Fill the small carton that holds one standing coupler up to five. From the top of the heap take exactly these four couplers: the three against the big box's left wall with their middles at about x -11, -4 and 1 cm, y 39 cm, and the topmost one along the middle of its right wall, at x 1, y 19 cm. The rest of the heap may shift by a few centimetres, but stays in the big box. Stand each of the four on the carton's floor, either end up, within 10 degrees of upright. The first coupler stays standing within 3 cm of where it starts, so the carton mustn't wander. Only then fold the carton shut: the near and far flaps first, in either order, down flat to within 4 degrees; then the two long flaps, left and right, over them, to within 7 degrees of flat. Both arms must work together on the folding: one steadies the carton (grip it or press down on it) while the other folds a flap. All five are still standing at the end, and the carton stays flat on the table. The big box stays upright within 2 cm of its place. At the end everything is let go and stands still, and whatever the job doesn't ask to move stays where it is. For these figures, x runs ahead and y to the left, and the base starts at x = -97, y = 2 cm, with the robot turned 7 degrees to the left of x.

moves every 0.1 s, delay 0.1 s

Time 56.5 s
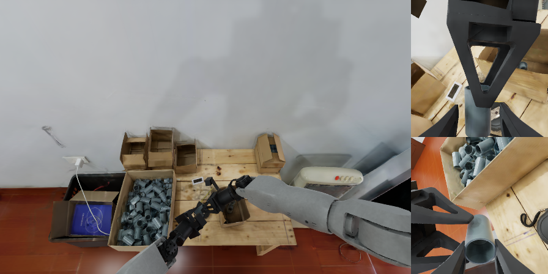C554 R499721316423560476531567567027e607626269 L497720314552543574563540433041e411639202 E500553

R523500502501511486490 L485496481498500503500
R528499500501512484490 L491500487497500504494
R530501499500513482490 L497501493497500505494
R529500498499514482490 L501504496497500505491
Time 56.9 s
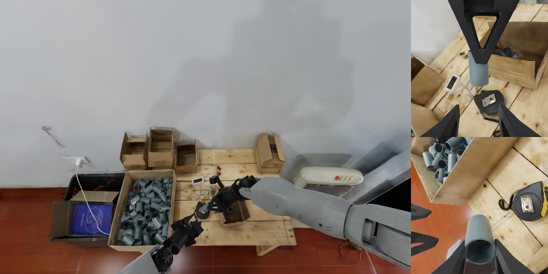C554 R508721319435576490556556561027e614626264 L493720307550547573561540432037e406636198 E500553

R527499497500514483490 L503502496498500505495
R526501496500513483490 L504503496498500505492
R525504495499513483490 L505503496497500505495
R525508496500513482490e503501494 L505503497497500504492
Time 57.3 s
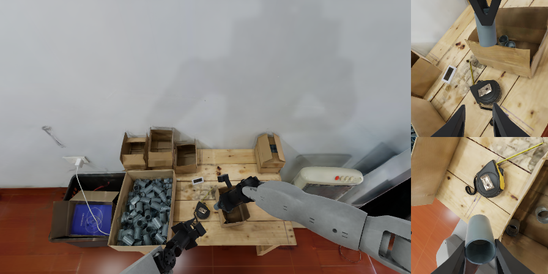C554 R520721321457590502580537547027e619627258 L493722305545555570559541430026e406636198 E500553

R524509497500513483490e501500499 L505502498497500504495
R525508502501513483490 L504503498497500505493
R525506509502515483490 L505502498497501505500
R522510504501513484490 L506502498498501505493
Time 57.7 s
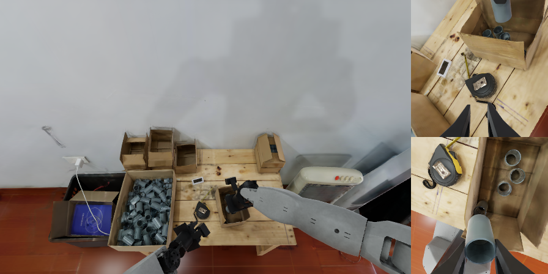C554 R532724321484598509595512530027e619629256 L495724303541561567556541428016e407636199 E500553

R516515497500512486490e488504505 L505502499498500505495
R511521495500508490490e489501508 L505502498497500504495
R507522501500504494490 L505502497497500504500
R503518509501503498490 L504502498498500504493
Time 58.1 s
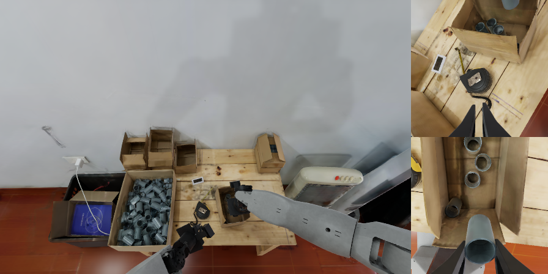C554 R539733319504599509599494516027e614631256 L497726301537568564552542426004e409637200 E500553

R500517508 L504502499498500504500
R500512503 L504501500
R500507502e498497508 L502499501
R499503501e500496507 L500499502
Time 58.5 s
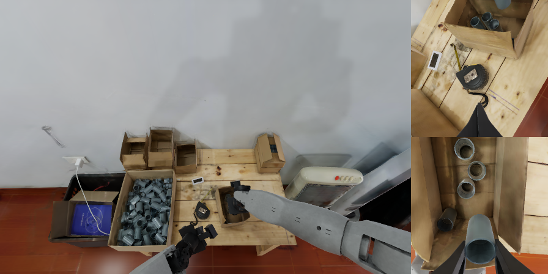C554 R539738322505599510599494514027e611632257 L498727301534570562551542425000e410638200 E500553

R500498505
R501497507
R501498505
R502499503
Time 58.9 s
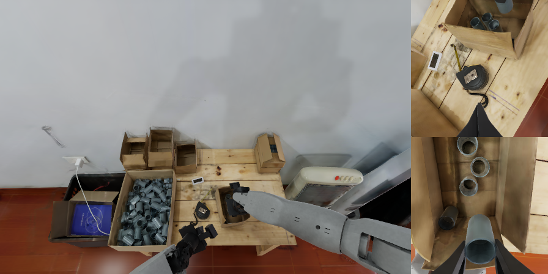C554 R539738321504599510599494515027e611631258 L498726301534570562551542425000e410638200 E500553

R501499502
R501499502
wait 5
R500505500
R501509499501500499490
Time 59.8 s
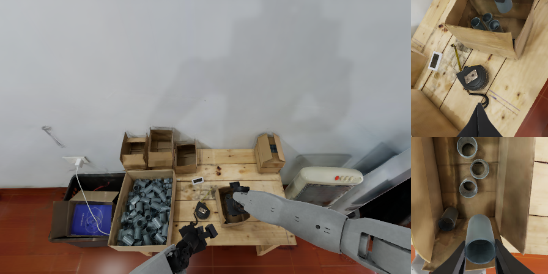C554 R539738322504599510599494515027e611631259 L498726301534570562551542425000e410638200 E500553

R502518498
R500525496501499500490
R499531495
R500534494
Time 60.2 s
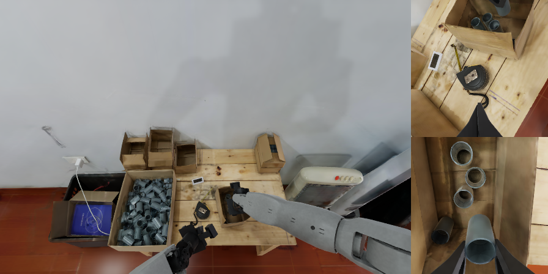C554 R540746323505599513599493515027e607633259 L498726301534570562551542425000e410638200 E500553

R499533494
R498531494
R497523495
R498517496
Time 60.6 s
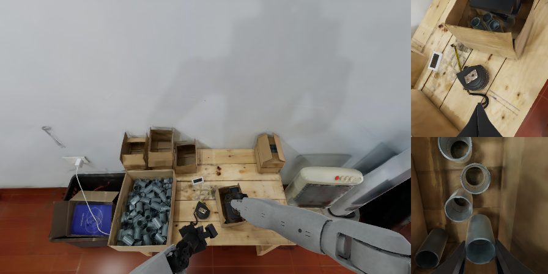C554 R540756323505599513599493515027e601635259 L498726301534570562551542425000e410638200 E500553

R498512496
R499510496
R499507495
R499504495
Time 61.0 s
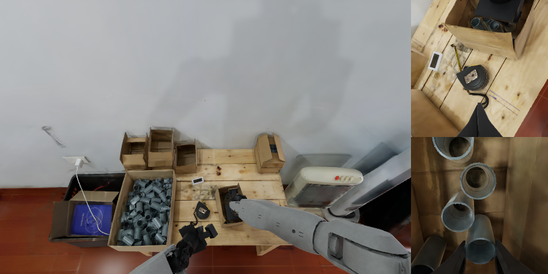C554 R540760323505599513599493515027e597636259 L498726301534570562551542425000e410638200 E500553

R500503495499500500514 L502500500
R500503496499500500509 L503501499
R499500495499500500505 L514504498499500502500
R499497495 L524508496498500504500
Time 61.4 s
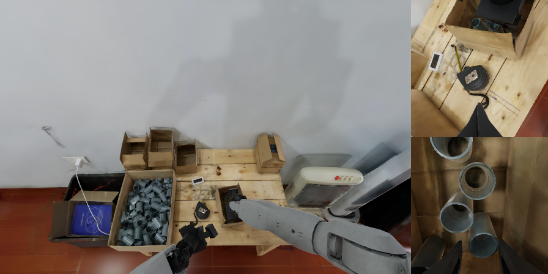C554 R540760323505599513599493514036e597636259 L498727301534571562550543425000e411639201 E500553

R500490496 L538510496497500504500
R501484497 L544510496497500504500
R501473496 L545511498497500504500
R500463497 L544512498497500504500
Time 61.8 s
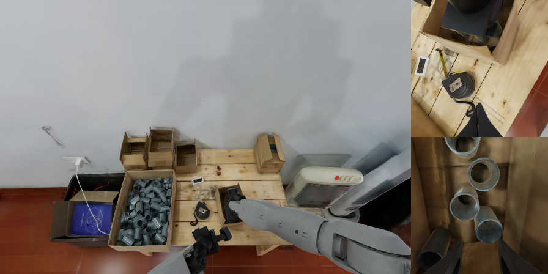C554 R539755322505599513599493515036e601635259 L511732298529576559547543423000e421643203 E500553

R498454498e527494491 L538513501497500504500
R498450498e525494492 L534513503498500504500
R503464505498500500500 L529513506498500503500
R509480510496499500500 L527513508498500503500
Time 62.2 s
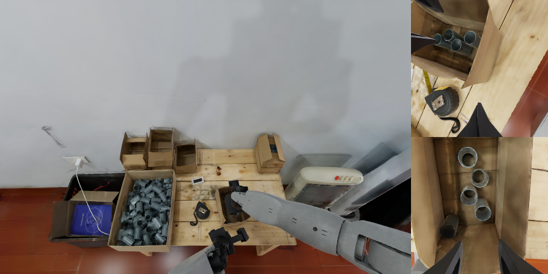C554 R538736323505599513599493514036e609632258 L525737298524579556544542421000e434648207 E500553

R517494525496500500506 L525514509498500503500
R520500534496500500506 L526514508498500503500
R524503540496501499507e493484530 L526513507e534505508
R520503537496501500505e491483532 L526513506498500502500e534504507
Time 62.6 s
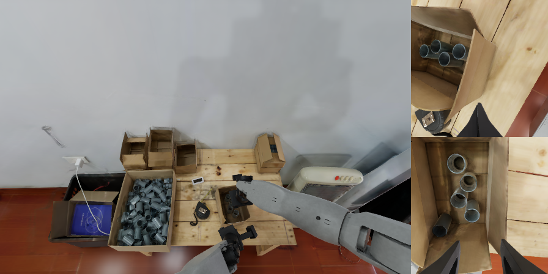C554 R545736332505600505599494515042e610629263 L535744302520582554541543419000e446651213 E500553

R513499531497500500500 L522510503
R508498523 L515507502
R503500509 L507502502
Re499496506 L501502501
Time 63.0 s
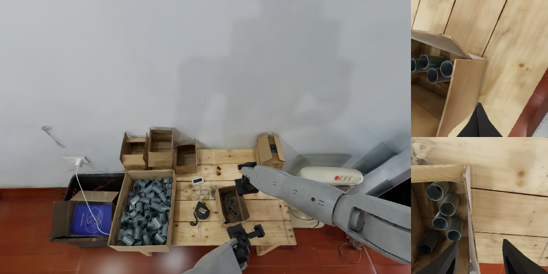C554 R549735342505600503599495514044e607625270 L541747303519583552541541419000e454652214 E500553

R499501497e501497504
hold
R500498504
R501499502
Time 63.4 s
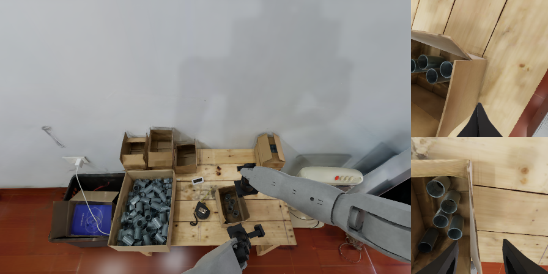C554 R549736340505600502599495515044e607624271 L541747303519583552541541419000e455652215 E500553

hold
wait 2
R499505501
R499510501
R498520502
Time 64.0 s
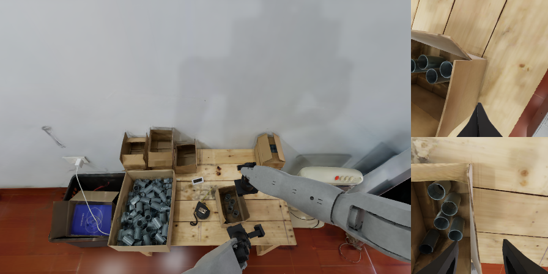C554 R549737341505600502599495515044e606624272 L541747303519583552541541419000e455652215 E500553

R495528500e477503508
R494532499499500500495e471505508
R493529503500500500495
R494525505501501500486
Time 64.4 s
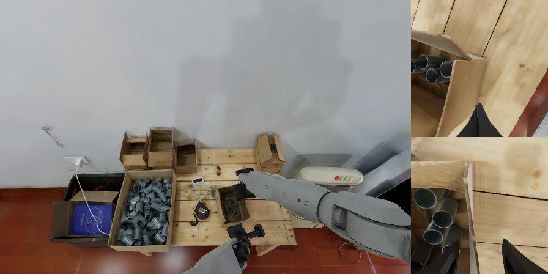C554 R548748341505600501599495515041e598626273 L541747303519583552541541419000e455652215 E500553

R493524500500500500489
R495520497499500500484
R496516496499500499490
R496510496500500500485
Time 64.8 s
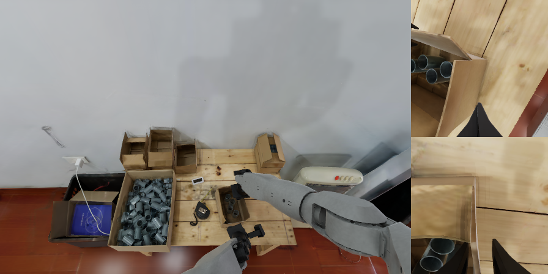C554 R546756343504600502599496514018e588628274 L541747303519583552541541419000e455652215 E500553

R498506497500500500491
R499504497500500500487 L501500502
R500503497500500499493 L501499505
R501503496 L501497513500500501500
